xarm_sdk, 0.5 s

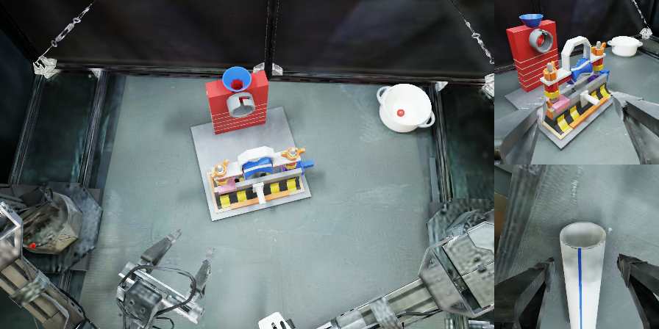R -234 -72 52, 0 -18 -98, 88 46 -8, 56. L -57 126 210, 89 -46 -7, -46 -89 4, 59. Camera -180 24 943, 36 2 -93, 5 -100 0
right.set_servo_cartesian([-233.6, -71.8, 51.9, -175.3, 9.1, 118.4])
right.set_gripper_position(795)
left.set_servo_cartesian([-57.5, 125.9, 210.3, 151.5, -85.2, 1.3])
left.set_gripper_position(837)

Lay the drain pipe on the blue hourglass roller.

right.set_servo_cartesian([-231.4, -80.3, 28.7, -175.6, 10.9, 118.2])
right.set_gripper_position(815)
left.set_servo_cartesian([-57.5, 125.9, 210.2, 151.5, -85.1, 1.2])
left.set_gripper_position(850)
